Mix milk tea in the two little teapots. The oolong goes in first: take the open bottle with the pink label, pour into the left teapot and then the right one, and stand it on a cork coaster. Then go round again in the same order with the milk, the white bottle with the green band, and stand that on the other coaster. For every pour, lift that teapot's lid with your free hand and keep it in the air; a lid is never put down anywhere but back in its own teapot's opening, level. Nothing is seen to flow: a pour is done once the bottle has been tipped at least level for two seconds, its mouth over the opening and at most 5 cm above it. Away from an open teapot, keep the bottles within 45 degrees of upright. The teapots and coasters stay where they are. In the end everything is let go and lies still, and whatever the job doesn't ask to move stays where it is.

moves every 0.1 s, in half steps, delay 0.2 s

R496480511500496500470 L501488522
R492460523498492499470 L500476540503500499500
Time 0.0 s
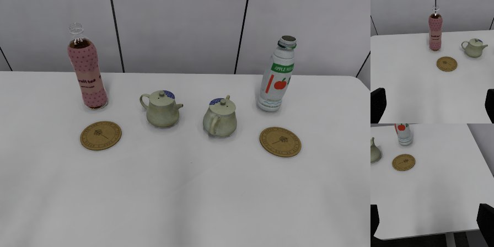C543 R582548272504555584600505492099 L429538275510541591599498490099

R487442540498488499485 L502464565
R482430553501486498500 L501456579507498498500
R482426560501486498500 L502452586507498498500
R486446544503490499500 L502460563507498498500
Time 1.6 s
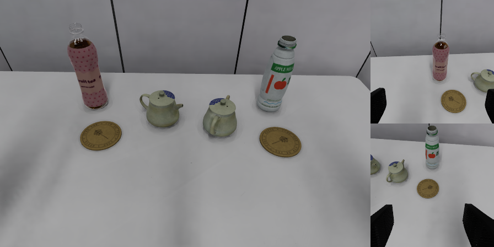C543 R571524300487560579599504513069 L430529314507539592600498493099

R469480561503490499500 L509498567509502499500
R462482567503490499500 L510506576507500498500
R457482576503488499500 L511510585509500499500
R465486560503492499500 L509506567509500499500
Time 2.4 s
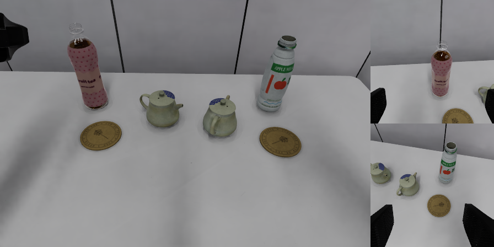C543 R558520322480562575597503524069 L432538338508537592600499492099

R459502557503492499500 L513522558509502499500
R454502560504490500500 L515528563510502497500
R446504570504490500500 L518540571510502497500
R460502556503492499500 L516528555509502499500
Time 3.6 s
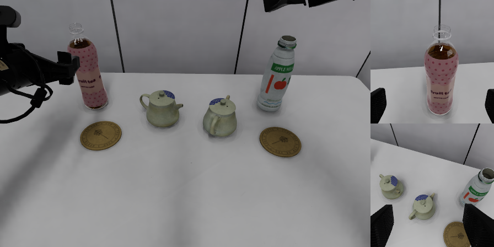C543 R537528349471566570593503536069 L436563363509533594600500491099

R455520541503492499500 L514528525507502498500
R450524543504492500500 L513522522507502498500
R439532550504490501500 L513526522509502499500
R451524539504492501500 L513520518507502498500
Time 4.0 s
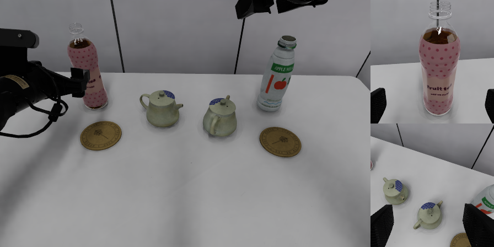C543 R529534356469567568592503539069 L437572367510532594599499490099

R452526538503492499500 L510506512507502498500
R447530538504492500500 L509494510505502498500
R437538543504490500500 L510488508
R454528532504494500500 L508490507
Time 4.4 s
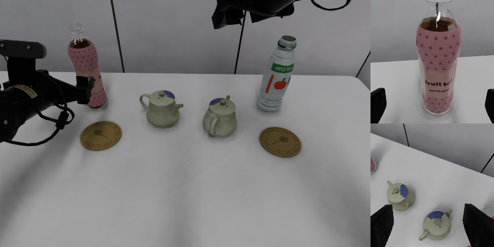C543 R521540362466567566590503543069 L438577369510531594599499490099

R455530530503494499500 L508492507
R450534532504492501500 L508490507
R442542536504492500500 L507492505
R454534528504494500500 L506496502
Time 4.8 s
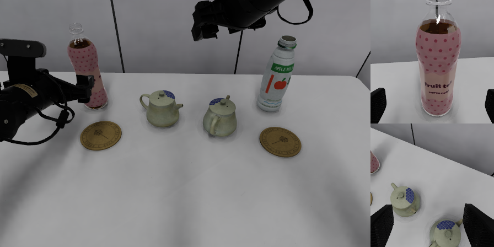C543 R513548366464568564588503547069 L438576369510530595599499490099

R452536525504492501500
R450538526504492501500
R444546530504492500500
R456534520504494500500
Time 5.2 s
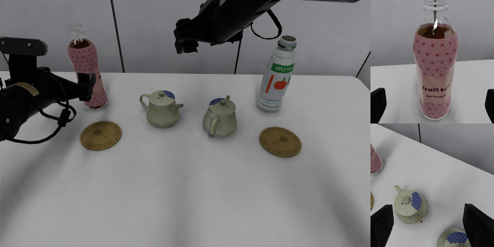C543 R506555370463569562587503549069 L439575370511529595599499489099

R456536516504494500500
R458534516504494501500
R457534518504494501500
R462532516504494501500
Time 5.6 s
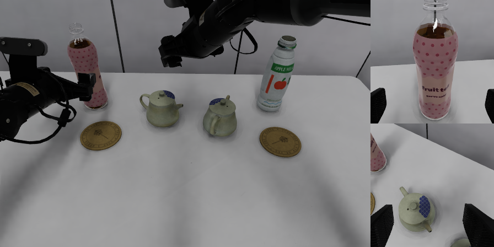C543 R498565373461569560585503553069 L439575370511529595599499489099

R470522512504496501500
R474514512506496502500
R478510509506496502500
R479506509506496502500
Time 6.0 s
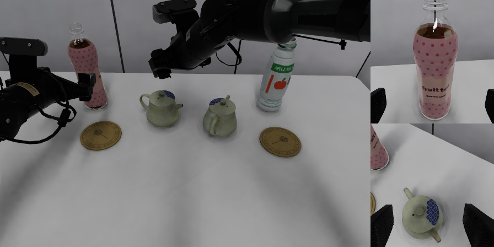C543 R493571374460570559584503554069 L439575370511529595599499489099

R482506508504496501500
R482504508
R483504506
R483506506
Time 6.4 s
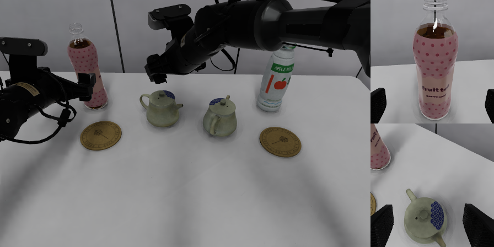C543 R490574375459570558583503556069 L439575370511529595599499489099

R487502506
R491496507
R493492506
R495490507506498502500
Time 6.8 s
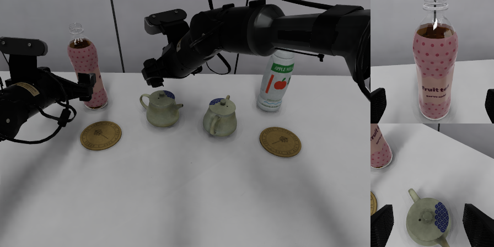C543 R489577375458570558583503556069 L439575370511529595599499489099

R495490507
R495490507
R496492505
R497494503
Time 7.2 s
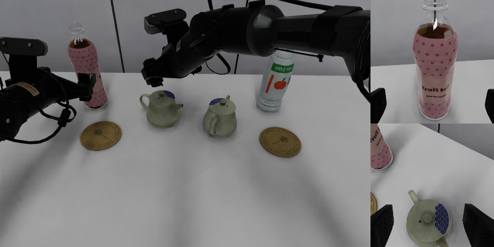C543 R488576375458570558583503556069 L439575370511529595599499489099

hold
hold
hold
hold
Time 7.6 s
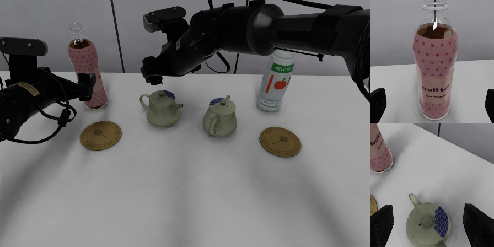C543 R488575376457568559582502557069 L439575370511529595599499489099

R497522503499500497464 L501508520
R491542507497500497464 L502516539
R491552507497500497479 L503526561
R492550504 L503532565499500502500
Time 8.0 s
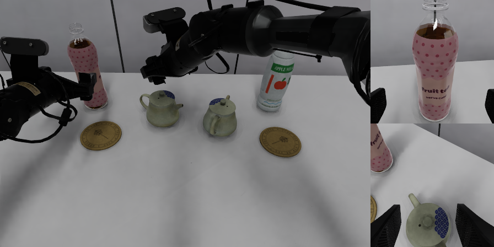C543 R488577376457569559582502557045 L439576371511529595599499489099

R497538503497500497500 L502534563
R497522501 L499530542
R500516500 L498526533
R500512500 L498522529
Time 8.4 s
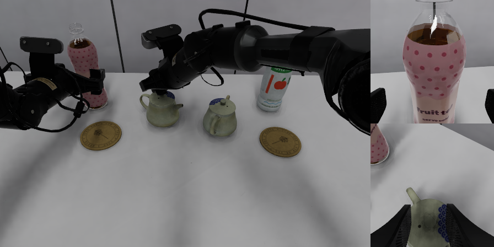C543 R487585377458570557582502557034 L440579381511527596599499489099

R500512500 L498520529
R501512498 L497518525
R501510498499500497500 L496516518
R503512499 L494514515
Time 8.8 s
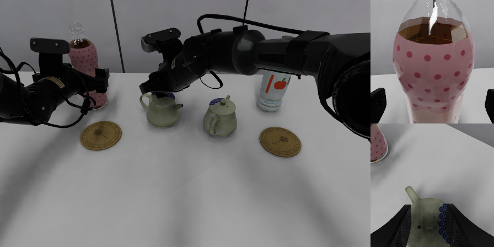C543 R486587377458571557582502557034 L441583387511527596599499489099

R503514497 L494514515
R503512497 L494514515
R503508499 L493512512
R503506499 L495512509
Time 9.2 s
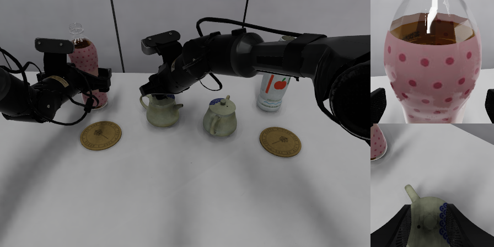C543 R486588377459571557582502557034 L442584390511527596599499489099

R503506497 L493510506
R503504497 L493508502
R503504499 L494508500
R501504498 L492506499
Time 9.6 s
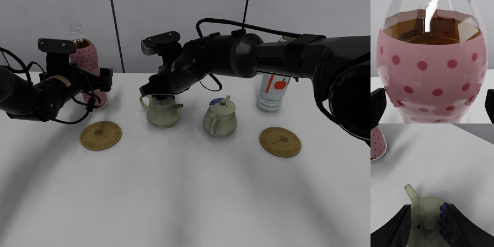C543 R486588377459571557582502557034 L442585392511527596599499489099

R501504498 L492506499
R501504498 L492506499
R501504498 L494504500
R501504498 L496502499
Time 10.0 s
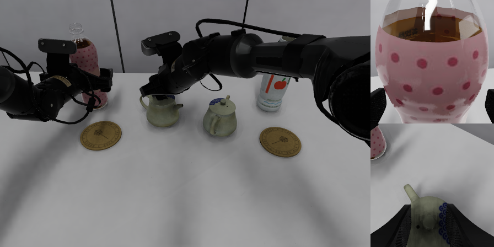C543 R486588377459571557582501557034 L442586392511528595599499489099

L498500499
hold
hold
hold
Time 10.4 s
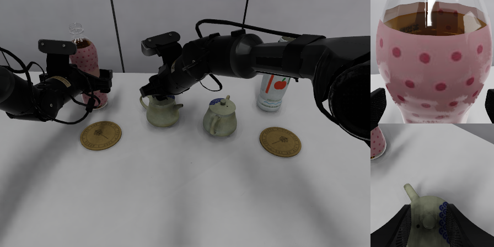C543 R486589377459571557582501557034 L441586392511529595599499489099

R501500498498500499473 L500498500503498499460
R501500498498500499473 L500500500503498499460
R501500498498500499487 L500498500502500501460
R500500500500500500494 L497498501502500501469
R500500500498500499495 L497500501502500501474
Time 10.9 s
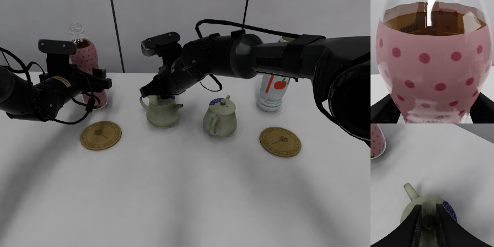C543 R486589377459571557582501557012 L441586392511529595599499489063

R500500500498500499495 L500500500503500499474
L500500500502500501474
hold
hold
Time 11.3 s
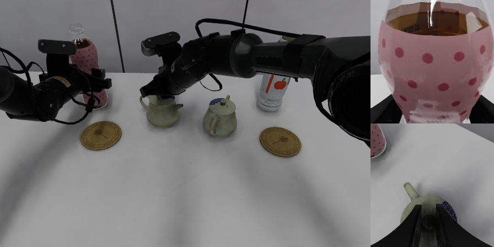C543 R487589377459572557582501557012 L441586392511529595599499489061

hold
hold
hold
R499498502
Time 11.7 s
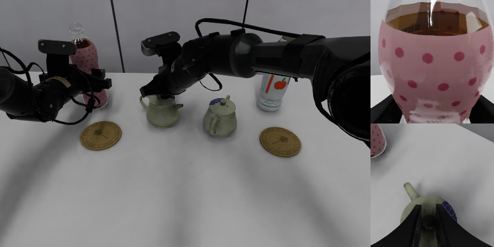C543 R486589377460572556582501557012 L441586392511528595599499489061

R499494502 L500496500
R500490500502500501490 L500490500
R500482500 L499478502
R500474500503500503490 L499466502
R502454494505500504490 L509434503500502504490
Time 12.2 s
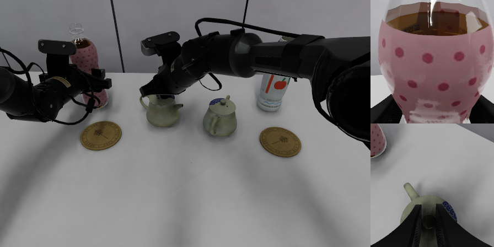C543 R486589377460572556582501557012 L441586392511528595599499489061

R504434489507498505490 L518402504501506509490
R511430464507498505490 L532400506506510517490
R518438440506496502490 L550400508516516521490
R518448434504496501490 L559398513522518521490
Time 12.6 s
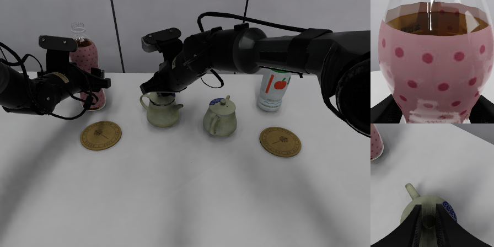C543 R487585375459572556582502557012 L441586390511537592599503487061

R519460430504494501490 L563402515526520522490
R522466434506494502490 L558406515527518521490
R522470440506496502490 L552408515527516519490
R515472461507496505490 L541408515526512512490
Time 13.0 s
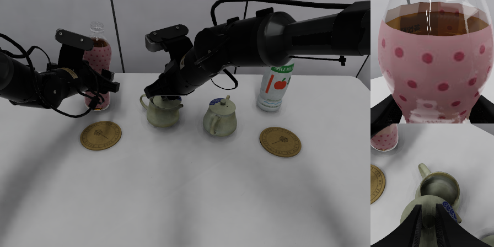C543 R491581363459574554581502559012 L449585389515540590595518476061

R510474472507498505490 L541412515526512512490
R508476477508498503490 L541412515524512509490
R508476477506498502490 L542412518526512510490
R504476482507498505490 L541414517525510507490
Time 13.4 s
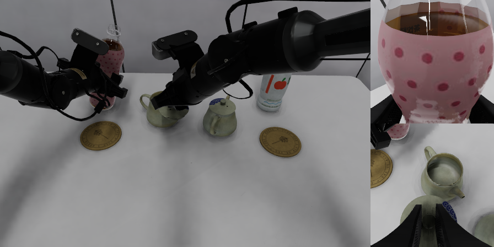C543 R495580355458574553580502560012 L455584388519540590590530468061

R505476487507498505490 L536416518524508505490
R502476494507498505490 L532418516523506502490
R498478499508498503490 L528420517523506502490
R497478503508500503490 L528422517521506501490
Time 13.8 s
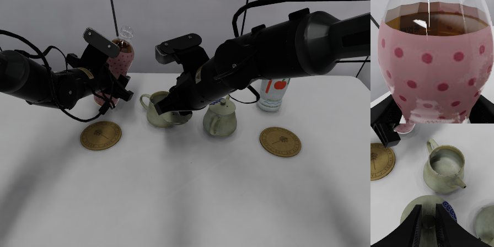C543 R496580352458575552580502561012 L459583388522539589584538463061

R497478503507500505490 L528422517521506501490
R497478503507500505490 L523422517520504497490
R497478503507498505490 L519424518521502495490
R497482503506498502490 L515424518520500492490
